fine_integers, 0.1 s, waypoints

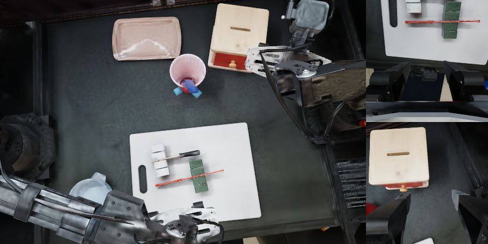R 116 -241 213, 61 -19 -77, -30 -95 0, 60. L -210 22 171, 1 -1 -100, 8 -100 1, 58. Camera -111 -7 714, 19 -1 -98, -12 -99 -1
11562,-24053,21330,28242,-4425,10299,5996,-20954,2216,17074,31298,1303,103,5791

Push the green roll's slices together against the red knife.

11461,-23940,21301,28194,-4262,10336,6098,-21367,2970,17578,31321,1208,87,5860
